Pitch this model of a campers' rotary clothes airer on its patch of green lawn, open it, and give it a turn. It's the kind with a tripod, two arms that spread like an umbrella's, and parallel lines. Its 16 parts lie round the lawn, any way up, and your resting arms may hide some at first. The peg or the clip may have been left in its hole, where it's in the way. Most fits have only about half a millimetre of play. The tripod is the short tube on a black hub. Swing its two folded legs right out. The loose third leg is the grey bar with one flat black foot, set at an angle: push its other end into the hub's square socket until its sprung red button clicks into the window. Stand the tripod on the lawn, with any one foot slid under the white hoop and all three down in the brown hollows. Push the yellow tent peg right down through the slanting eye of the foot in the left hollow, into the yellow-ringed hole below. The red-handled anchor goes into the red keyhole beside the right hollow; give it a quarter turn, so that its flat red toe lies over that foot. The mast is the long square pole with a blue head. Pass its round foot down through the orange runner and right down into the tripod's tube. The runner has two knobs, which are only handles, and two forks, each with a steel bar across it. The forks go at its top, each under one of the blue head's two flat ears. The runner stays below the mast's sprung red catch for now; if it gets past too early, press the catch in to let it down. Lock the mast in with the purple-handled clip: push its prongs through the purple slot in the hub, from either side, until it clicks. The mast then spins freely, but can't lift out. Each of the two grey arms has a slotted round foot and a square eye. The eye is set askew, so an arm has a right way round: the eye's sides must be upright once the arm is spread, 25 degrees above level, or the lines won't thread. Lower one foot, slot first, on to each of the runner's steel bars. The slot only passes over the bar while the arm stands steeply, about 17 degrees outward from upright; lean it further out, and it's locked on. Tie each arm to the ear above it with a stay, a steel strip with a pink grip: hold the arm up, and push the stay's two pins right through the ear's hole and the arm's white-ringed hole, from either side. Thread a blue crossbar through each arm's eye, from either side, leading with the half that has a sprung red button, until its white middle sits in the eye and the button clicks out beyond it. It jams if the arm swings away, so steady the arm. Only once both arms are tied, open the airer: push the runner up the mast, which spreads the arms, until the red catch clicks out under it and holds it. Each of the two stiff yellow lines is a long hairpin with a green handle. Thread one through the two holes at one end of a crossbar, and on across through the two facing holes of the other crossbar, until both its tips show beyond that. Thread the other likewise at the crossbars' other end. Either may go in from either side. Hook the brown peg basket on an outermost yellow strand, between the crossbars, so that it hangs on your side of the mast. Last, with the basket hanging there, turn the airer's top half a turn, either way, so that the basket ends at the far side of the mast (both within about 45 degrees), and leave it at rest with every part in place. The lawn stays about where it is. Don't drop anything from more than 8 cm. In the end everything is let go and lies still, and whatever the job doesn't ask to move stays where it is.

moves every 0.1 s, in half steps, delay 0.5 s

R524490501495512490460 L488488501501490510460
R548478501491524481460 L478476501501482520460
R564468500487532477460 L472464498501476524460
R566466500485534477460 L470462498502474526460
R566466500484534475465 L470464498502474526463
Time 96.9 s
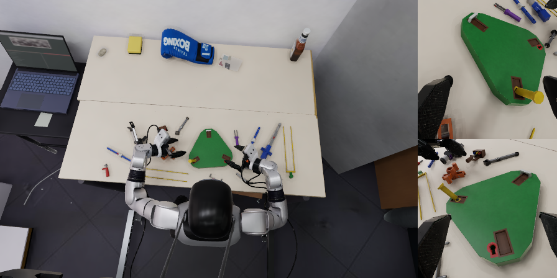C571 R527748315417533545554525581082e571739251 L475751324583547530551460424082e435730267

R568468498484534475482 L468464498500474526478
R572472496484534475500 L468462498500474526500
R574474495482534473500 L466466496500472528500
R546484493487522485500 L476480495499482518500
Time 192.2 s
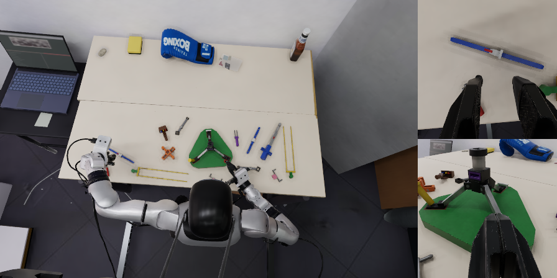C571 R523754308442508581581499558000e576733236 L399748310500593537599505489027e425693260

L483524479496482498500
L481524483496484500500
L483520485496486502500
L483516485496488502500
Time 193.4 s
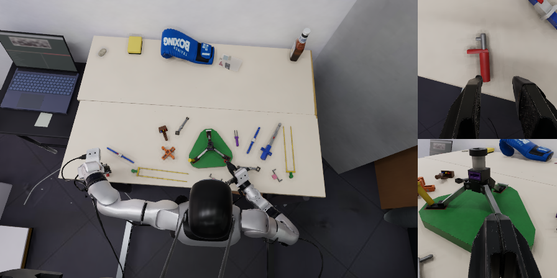C571 R523754308442508581581499558000e576733236 L393759298494597525597500525027e424697261

L485498489496498506500
L485498489498498506500
L487496489498498504500
L490494495
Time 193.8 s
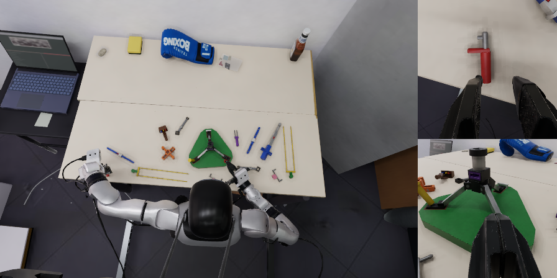C571 R523754308442508581581499558000e576733236 L393760299494597525596499527027e424698262

L490494497
L488496493498496504500
L485496491498496506500
L487496491498496504500
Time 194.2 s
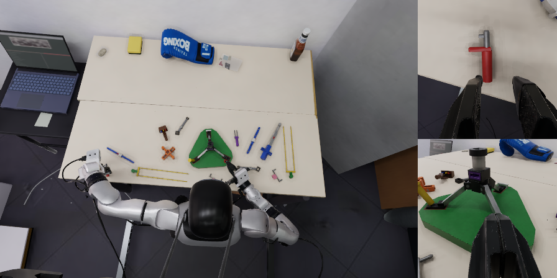C571 R523754308442508581581499558000e576733236 L392760298494597524596499526027e424698262

L488496493
L490494495
L488496495
L488496495
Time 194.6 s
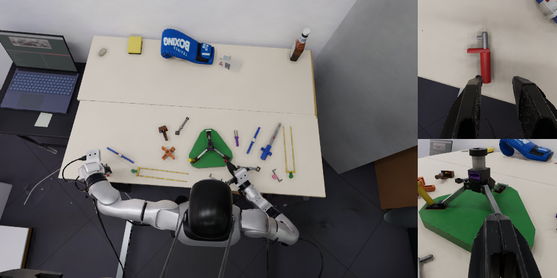C571 R523754308442508581581499558000e576733236 L392760298494597524596499526027e424698262

L488496495
L488496493498498506500
L488496493498498504500
L490494495
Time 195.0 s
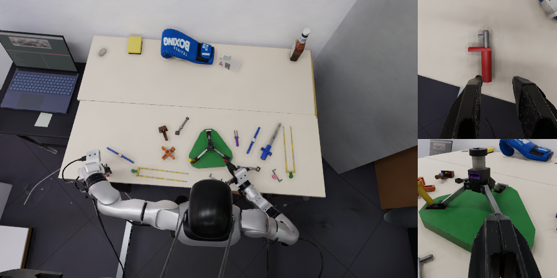C571 R523754308442508581581499558000e576733236 L392760298494597524596499527027e424698261

L488494497
L486496493498498506500
L486496493498496506500
L488496493
L490494495
L490494495
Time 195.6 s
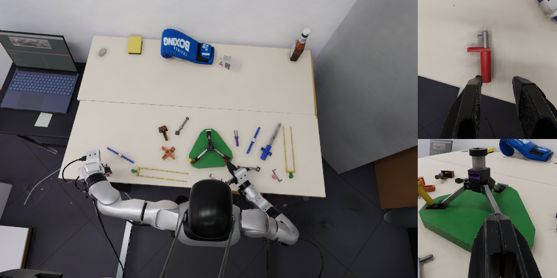C571 R523754308442508581581499558000e576733236 L393760298495597525596499526027e424698261

L488494495
L488494493
L488494495
L484522501
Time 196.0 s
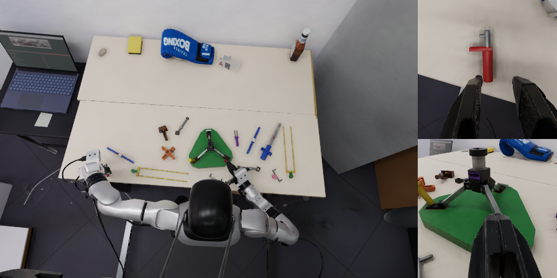C571 R523754308442508581581499558000e576733236 L392761298494597524596499527027e424698261

L482546507
L476540503498498506500
L472524498498498508500
L474520496497498508500
L482518493496498506473
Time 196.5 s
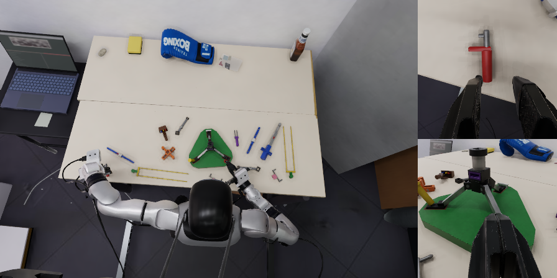C571 R523754308442508581581499558000e576733236 L393762299494597524596499527027e424700262

L483506491496498506473
L485498491498498506486
L485498491496498506490
L487498491496498504490
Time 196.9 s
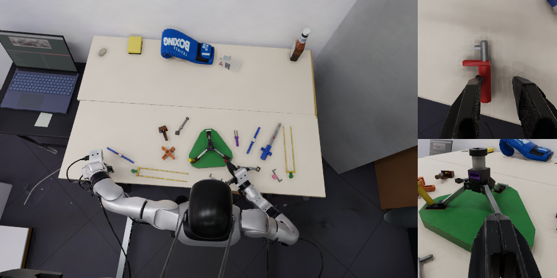C571 R523754308442508581581499558000e576733236 L392769301494597525596499526027e425705265

L487498491496498504490
L487482487496496504490
L487466489
L492456493
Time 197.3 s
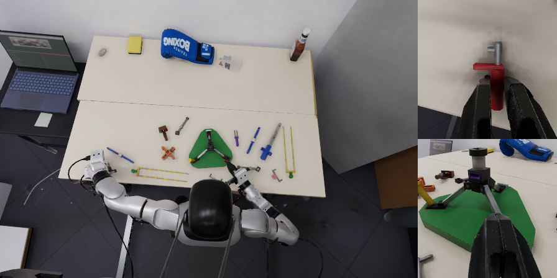C571 R523754308442508581581499558000e576733236 L391770301494597525597500526011e426707267

L494454494
L491468491
L491486491
L492496493
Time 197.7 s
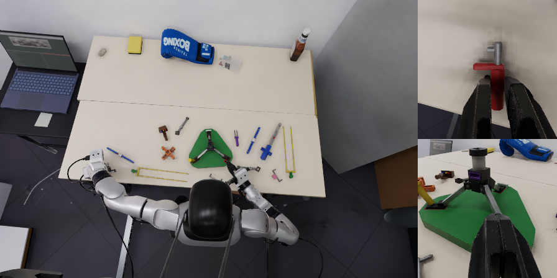C571 R523754308442508581581499558000e576733236 L391768301493597524596500527011e425705266

L490494493
L490494493
L490494493
L488494493
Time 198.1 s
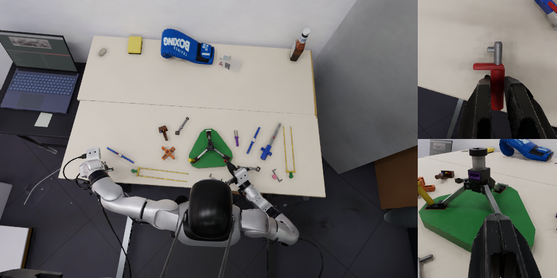C571 R523754308442508581581499558000e576733236 L391762301493597524596500527011e425702265

L488494493
L488494493
L487496491
L487496491
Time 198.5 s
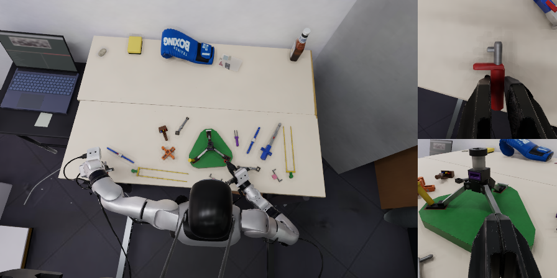C571 R523754308442508581581499558000e576733236 L391762301494597524596500527011e425702265

L488496493
L490494495
L488494493
L488496493
L488496493
R498486498508500500527 L514486505502504498490
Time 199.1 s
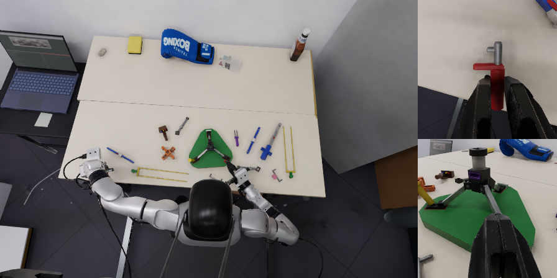C571 R523754308442508581581499558000e576733236 L391762301494597524596500527011e425702265

R496472498516500499527 L541478517505512492490
R494462496520500499519 L562476528509516487490
R494458496522500499500 L568486534511516485490
R496458496522500499500 L570494536511516483490
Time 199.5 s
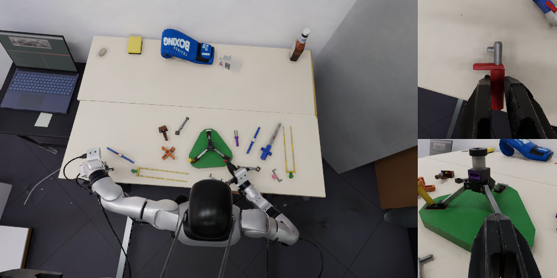C571 R523754308442508581581499558000e576733236 L391762301493597524596500527011e425701265

R496458496522500499500 L572496538513518483490
R496468496516500501500 L546494525509512491490
R496468496516500501500 L548496527509512491490
R496466496518500501500 L554498533511514489490
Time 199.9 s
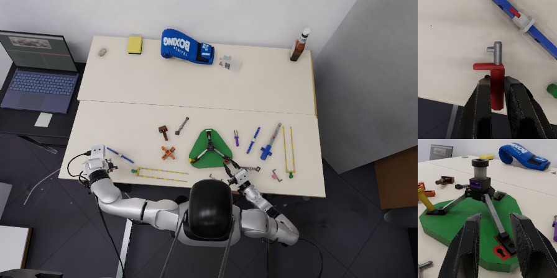C571 R523749307442501582581494558027e576733236 L400759305503596529598492518011e425699263

R496460496522500499500 L566498538513516485490
R496472496516500499500 L548498529511512489490
R496470496516500499500 L550494527511510487490
R496466496518502501500 L560490530515512485490
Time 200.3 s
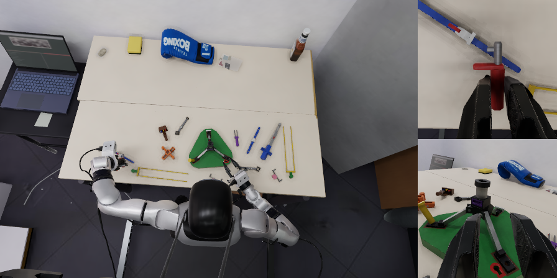C571 R522744307442493581581487557027e576733235 L412760310514594533598482508011e424698262

R496460496522502501500 L574488533515516481490
R496470496516500501500 L550490525511510487490
R496470496516500499500 L548484523513510487490
R496464496518500501500 L560478524515510483490
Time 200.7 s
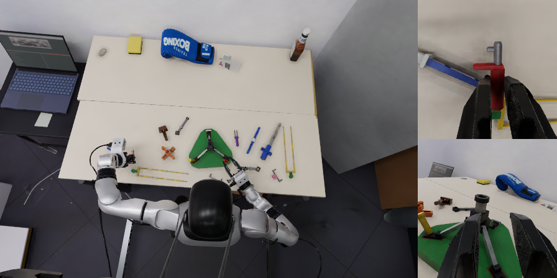C571 R522739307442486580581481555027e576734235 L422760314524590536597474499011e424699263

R496458494522500501500 L574476528517514479490
R496456494524500501500 L578470525519512477490
R494456494526500498500 L578468523518512475490
R494458496524500499500 L575464521518512475490
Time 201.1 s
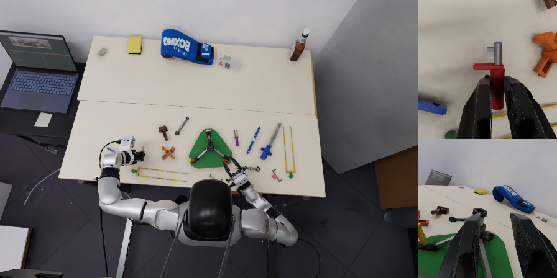C571 R521735307443479579582476553027e575734235 L432760318536585539593465491011e425700263

R494458496524500501500 L573460522518510475490
R496456494524500501500 L575458517518510475490e498524496
R496458494522500501500 L573458516518508475490e498530496
R496458494522502499500 L573450516520508475490
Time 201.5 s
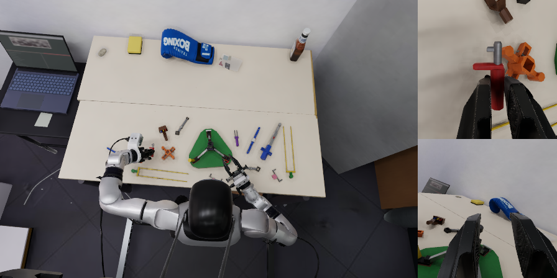C571 R520728306443469576581469549027e575735236 L446757321551575542586453480011e424702263

R494456494524502501500 L571442518522508475490
R494458496522502499500 L569446514520508475490
R496460496522500499500 L569448510518508473490
R496458496524500499500 L570446506518508471490e506542502
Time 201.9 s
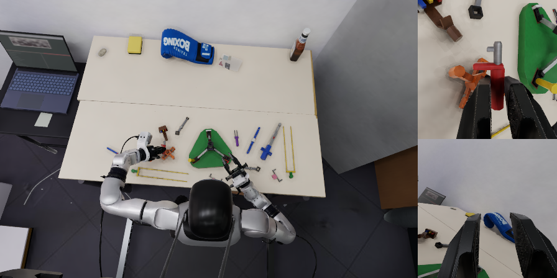C571 R520722306442460571581462544027e574736237 L459753322564563544576442472011e424704263

R496460496522500501500 L566448504516506473490e508548502
R496454494526502500500 L570436504520506471490
R494448494528502498500 L574428503522508469490
R492440495532502498500 L580420497522508461490
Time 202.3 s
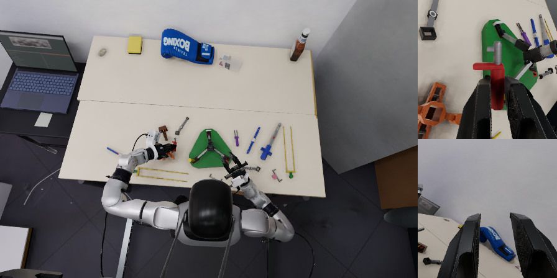C571 R519715305442452566581456539027e573737239 L472745324575548546565434462011e425709263

R492438497532502498500 L576418495523506458490e529562512
R488436499532502498500 L570416492521506459490e535568510
R486434501530502498500 L562416490521504459490
R490458503518502499500 L549422487520504463490
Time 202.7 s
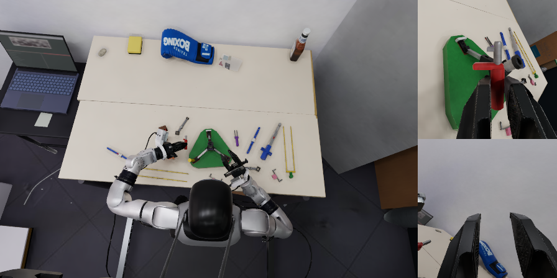C571 R517707304442443558581450531027e573738243 L485737323584529545550427453011e427718264

R496482502508502500500 L547418485522502461490
L527442490516502473490
R502496500 L525442486514502473490e540540506
L527436482514502467490e550546505
